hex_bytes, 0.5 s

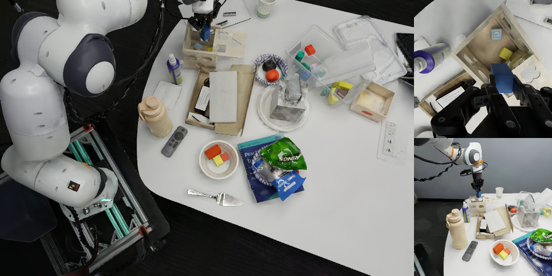R -4 856 678, 1 100 -1, 76 0 65, 29. Camera 1076, 0 96 28, 100 0 0

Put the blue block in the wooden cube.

99B7DA95B7EB4027C1FFF
